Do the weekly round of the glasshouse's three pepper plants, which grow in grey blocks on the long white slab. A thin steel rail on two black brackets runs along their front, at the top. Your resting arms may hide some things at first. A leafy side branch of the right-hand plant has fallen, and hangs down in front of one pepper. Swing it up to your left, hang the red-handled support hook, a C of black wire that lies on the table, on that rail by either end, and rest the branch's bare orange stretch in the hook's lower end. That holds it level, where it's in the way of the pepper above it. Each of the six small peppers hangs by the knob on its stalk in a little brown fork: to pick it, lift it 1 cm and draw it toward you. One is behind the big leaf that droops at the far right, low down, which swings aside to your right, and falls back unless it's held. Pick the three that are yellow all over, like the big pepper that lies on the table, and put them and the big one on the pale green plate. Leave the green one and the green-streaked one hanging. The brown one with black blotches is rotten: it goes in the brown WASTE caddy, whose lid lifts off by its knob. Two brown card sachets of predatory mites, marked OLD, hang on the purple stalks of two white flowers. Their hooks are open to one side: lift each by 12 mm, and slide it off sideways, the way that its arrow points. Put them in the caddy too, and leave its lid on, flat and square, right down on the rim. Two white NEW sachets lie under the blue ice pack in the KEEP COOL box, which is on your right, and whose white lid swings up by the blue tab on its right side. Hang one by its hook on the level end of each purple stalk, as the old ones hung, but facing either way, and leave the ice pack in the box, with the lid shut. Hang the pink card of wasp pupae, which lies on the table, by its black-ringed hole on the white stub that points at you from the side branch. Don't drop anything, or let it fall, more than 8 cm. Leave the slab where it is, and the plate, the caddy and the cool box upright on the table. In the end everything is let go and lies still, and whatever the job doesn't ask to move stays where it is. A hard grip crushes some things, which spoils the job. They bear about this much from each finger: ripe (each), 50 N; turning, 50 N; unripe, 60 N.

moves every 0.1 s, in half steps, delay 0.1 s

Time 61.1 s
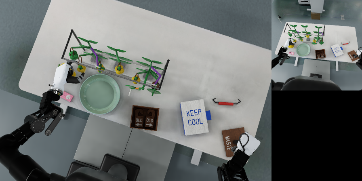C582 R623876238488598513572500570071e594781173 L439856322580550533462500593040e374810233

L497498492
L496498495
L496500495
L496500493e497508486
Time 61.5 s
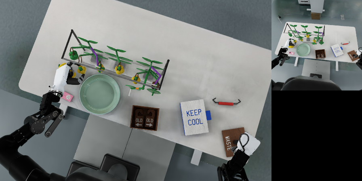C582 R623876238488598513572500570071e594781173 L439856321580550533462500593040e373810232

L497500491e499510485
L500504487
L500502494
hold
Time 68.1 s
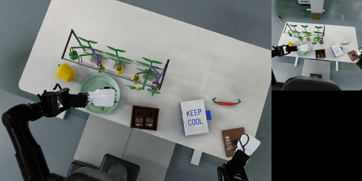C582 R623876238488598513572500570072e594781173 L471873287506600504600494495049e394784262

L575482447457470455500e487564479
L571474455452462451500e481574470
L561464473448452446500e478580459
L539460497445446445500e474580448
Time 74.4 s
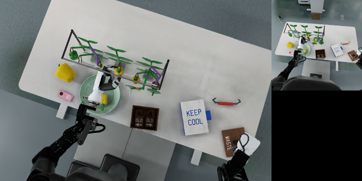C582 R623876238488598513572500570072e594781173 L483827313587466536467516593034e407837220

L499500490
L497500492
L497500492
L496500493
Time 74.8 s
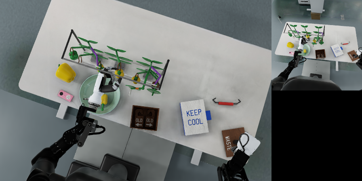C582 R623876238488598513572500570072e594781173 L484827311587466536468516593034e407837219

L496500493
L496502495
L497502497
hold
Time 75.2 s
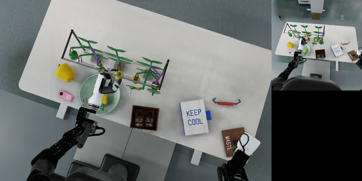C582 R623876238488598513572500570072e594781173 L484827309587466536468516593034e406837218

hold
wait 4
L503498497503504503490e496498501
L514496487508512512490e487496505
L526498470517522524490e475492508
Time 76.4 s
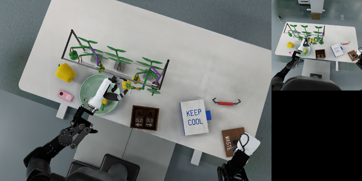C582 R623876238488598513572500570072e594781173 L492831297600494505495491599034e398834221

L480606435527542584490e439464521
L446624447526538588490e441460520
L412628467527532592490e443456518
L385620484525526591490e448454516
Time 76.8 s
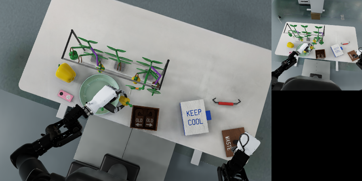C582 R623876238488598513572500570072e594781173 L487854284581555481535480591034e387827224

L369598500523520587490e454456514
L365574514522514577490e460458512
L380548520519508563490e467464509
L403528520514504548490e477472508
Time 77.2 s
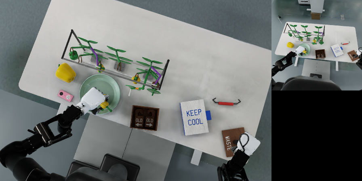C582 R623876238488598513572500570072e594781173 L462873283532594485556494583034e378819227

L439516512508502529490e487482505
L477502508504500511490e494492502
L495498504
hold
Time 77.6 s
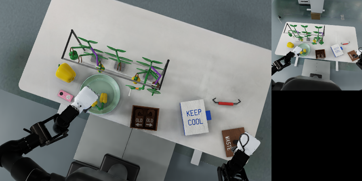C582 R623876238488598513572500570072e594781173 L451876285514598490558500582034e375815228

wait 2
L501510502
L498518501
L500520500
L502518499e499492511
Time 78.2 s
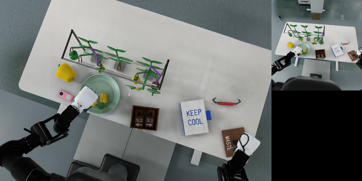C582 R623876238488598513572500570072e594781173 L451878286514599490558500582034e376815228

L501516497e498490513
L497506510
L498504505502500499517
L501502502502500499517
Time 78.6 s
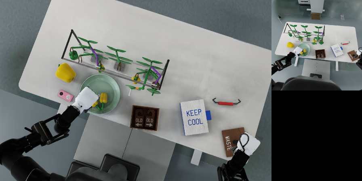C582 R623876238488598513572500570072e594781173 L451881286514598490558500582034e376815230

L499502498500500500507
hold
hold
hold
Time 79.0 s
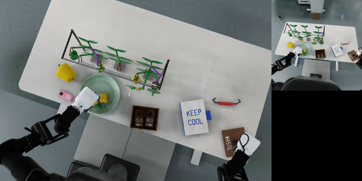C582 R623876238488598513572500570072e594781173 L451881286515599491558499582040e376815230

L499490498500500500512
L500476500500500500512
L499468503500500500506
L499470503e489478512
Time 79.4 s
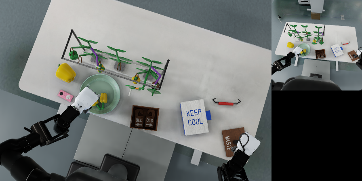C582 R623876238488598513572500570072e594781173 L451878285515598490558500582049e375814230

L498474505e491480511
L497482510
L499492504
hold
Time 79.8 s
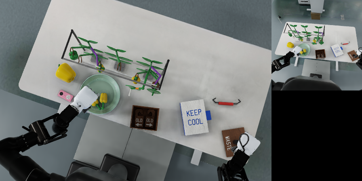C582 R623876238488598513572500570072e594781173 L451875285515598490558500581049e374811231

hold
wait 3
R499500504500498500500e500500500
R496500518503492501500e499504504
R488500538505484502500e498506511
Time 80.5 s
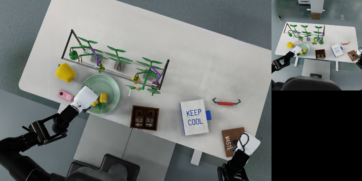C582 R623876239487598513570500571072e594781174 L451874285515598490558500581049e374811231

R480500553508478504500e496510518
R474498566508472506500e495514523
R467498570509466508500e495516527
R459500571509462508500e491518530
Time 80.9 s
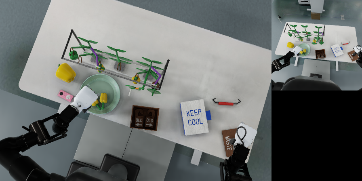C582 R618875251481597515556498582072e593783177 L451874286515598490558500581049e374811231

R454498569506460506500e490520533
R447498562504458507500e488520534
R444500553503458509500e486520534
R441500543501460510500e486522534
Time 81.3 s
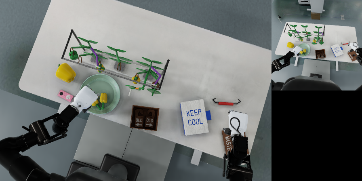C582 R608874264471595513529496596072e591787184 L451874286515598490558500581049e374811231

R442500535501462508500e486520532
R446502523498464507500e485520530
R452502514498468507500e484518529
R458504508496472508500e485516524
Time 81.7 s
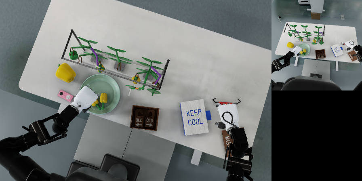C582 R597874270463593503502497600072e588791190 L451874286515598490558500581049e374811231

R465504503496476506500e488514521
R473504501497484503500e490510514
R485502499499492503500e496506506
R494500500e497504503
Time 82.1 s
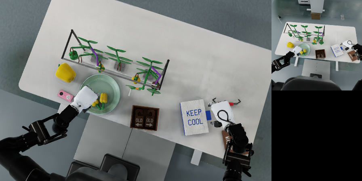C582 R591874271460592496487499599072e586793193 L451874286515598490558500581049e374811231

hold
hold
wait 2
R497522499
R496542495
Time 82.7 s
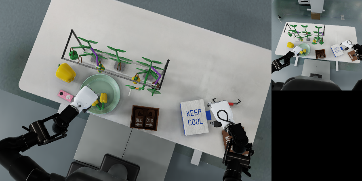C582 R590875271460591496487499599072e586794194 L451874286515598490558500581049e374811231

R492536496498498501488
R493522498498498501488
R496508501500500500468
R498502501500500500473
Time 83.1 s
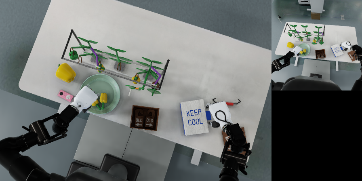C582 R590881270460591495486500599056e584798196 L451874286515598490558500581049e374811231

R500500500500500500492
R500500500500500500494
R500498500500500500494
R500498500500500500494
R500498500500500500504
hold
R496476501
R494454500
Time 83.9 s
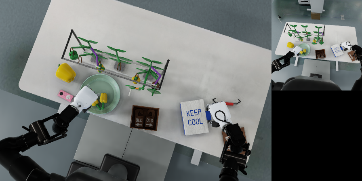C582 R589880270460591494486500599046e584797195 L451874286515598490558500581049e374811231

R490442501502500499490
R488442502
R484444501504500492490
R479446501506500485490
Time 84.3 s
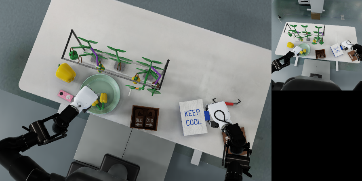C582 R586871269461592494486501599046e588788191 L451874286515598490558500581049e374811231

R479452501507500477490
R479460501507500470490
R477464501508500468490
R475466500508500468490
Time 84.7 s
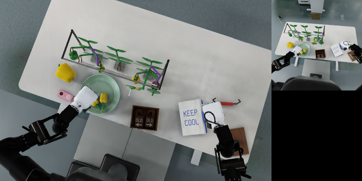C582 R582863269479598496487501599046e591780186 L451874286515598490558500581049e374811231

R473468501506500468490
R471472501506498468490
R477480501505498477490
R482486504504498488490
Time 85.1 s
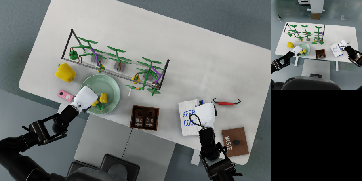C582 R577858268502600499487501599046e590776186 L451874286515598490558500582049e374811231

R491492505
R495496504
R498496505
R498496505
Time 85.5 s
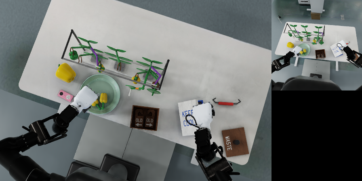C582 R576857268505600500486500599046e590775187 L451874286515598490558500582049e374811231

R498496505
R498496505
R499496504
R499496503
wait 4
R501498502500500500520
R501500502500500500520
R502500499500500500510
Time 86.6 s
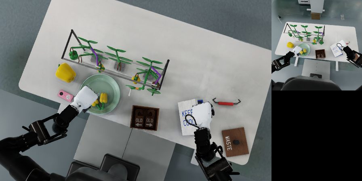C582 R575857269505600501486499599051e590775187 L451874286515598490558500582049e374811231

R502506495
R501506496
R501506496
R523520500498502505500
R546532503498502511500
R539530502498504507500
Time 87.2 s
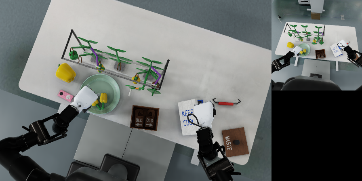C582 R578858269502600501486499599055e590776187 L451874286515598490558500582049e374811231

R518522498
R491522499
R480526496
R475516496499498504500
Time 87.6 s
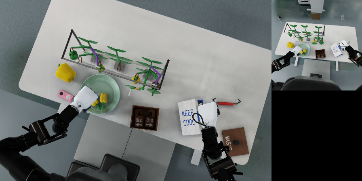C582 R581863269500600501488499599055e590778187 L451874286515598490558500582049e374811231

R475504496498498507500
R465484495498500513500
R451468493498500520500
R445468493497498522500
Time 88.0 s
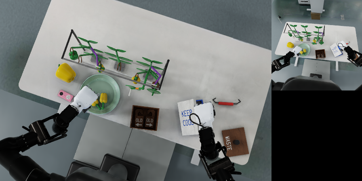C582 R575862268493600500488499599055e590778187 L451874286515598490558500582049e374811231

R447472493497498522500
R443478494497498522500
R440484493498500524500
R445494493498500520500
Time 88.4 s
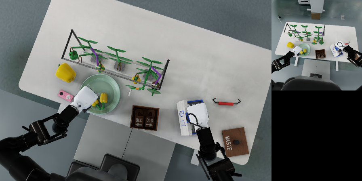C582 R563857267476597497488500599055e591777186 L451874286515598490558500582049e374811231

R453500493499500515500
R462504494499500511500
R469504496498498507500
R493504498499498503523
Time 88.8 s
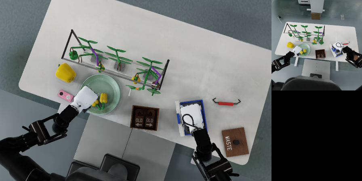C582 R555857266467594497488499599055e591778186 L451874286515598490558500582050e374811231

R513500500500500500523
R522500503500500500512
R520500502
R518500502
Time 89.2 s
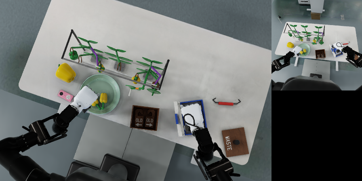C582 R556857266466594496487500599075e591778186 L451874286515598490558500582050e374811231

R515500501
R515500501
R515502501
R513502502
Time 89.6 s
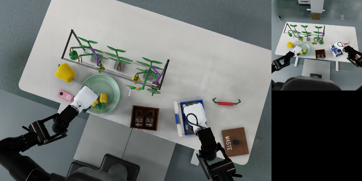C582 R559857267466594496487499599075e591778185 L451874286515598490558500582050e374811231

R506502500
hold
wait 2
R518522502500502494500e498510505
R554572509502502480500e494532519
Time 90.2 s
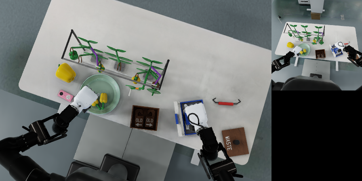C582 R561858267467594497488499599075e591779185 L451874286515598490558500582050e374811231

R572610505503498472500e489550529
R551596495500496477500e489546523
R515546495499498492500e493524511
R498512501
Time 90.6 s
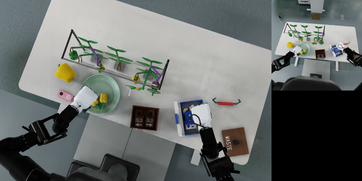C582 R573874268483599498486499599075e589785189 L451874286515598490558500582050e374811231

hold
hold
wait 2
R498516501500500500496
R497532499
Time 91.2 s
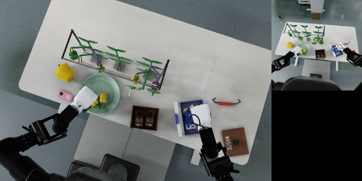C582 R572875268483599499487499599075e589786190 L451874286515598490558500582050e374811231

R499532496
R499524498
R500514500
R497510499
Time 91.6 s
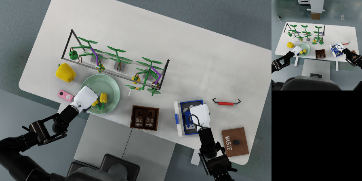C582 R572881268483599499487499599075e588789191 L451874286515598490558500582050e374811231

R498504501500500500473
R500502500500500500473
R502500499500500500489
R500500500500500500489
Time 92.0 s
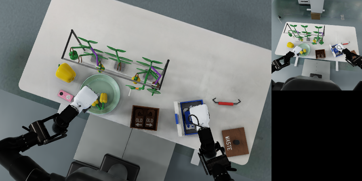C582 R572881268483598499487499599064e588789191 L451874286515598490558500582050e374811231

R500500500500500500489
R500472500
R500444500
R504454505
R506480504
R503496501
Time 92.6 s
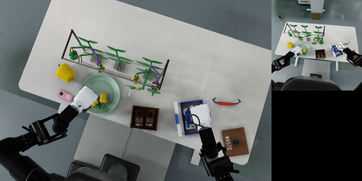C582 R572875268483598498486499599064e589786189 L451874286515598490558500582050e374811231

hold
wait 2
R517502482499504498490e504494488
R556510434499512496490e517480456
R592514380499524496490e526464421
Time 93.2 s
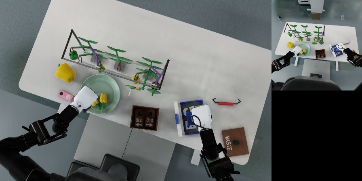C582 R575875264483599498488500599064e590784186 L451874286515598490558500582050e374811231

R606510345500534500490e525454399
R586502350501536502490e515456402
R555496395501528502490e506470430
R521496457501512502490e502488468
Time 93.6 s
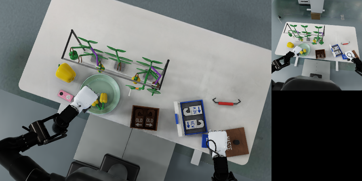C582 R592877237483599502509500600064e594777171 L451874286515598490558500582050e374811231

R506498492
hold
hold
hold
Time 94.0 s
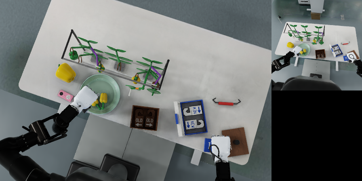C582 R593877234483598502512500599064e594776168 L451874286515598490558500582050e374811231

R499518498
R500536500
R497542499
R497540497
R497528499
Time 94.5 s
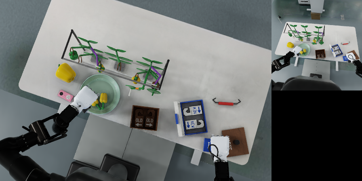C582 R594883234483599503512499599064e594779170 L451874286515598490558500582050e374811231

R497518499
R498506501500500500514
R498502501500500500514
R498500501500500500507
